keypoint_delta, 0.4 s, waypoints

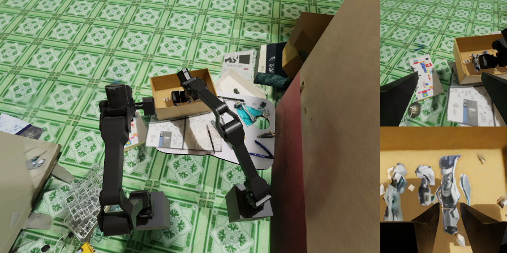R -15 947 661, -9 90 43, 98 1 20, 28. L -230 679 454, -8 64 77, 100 2 8, 86. Camera 971, -1 89 46, 100 1 0

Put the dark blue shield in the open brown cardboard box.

R537384457496500500506501498 L500500500500500500500500500
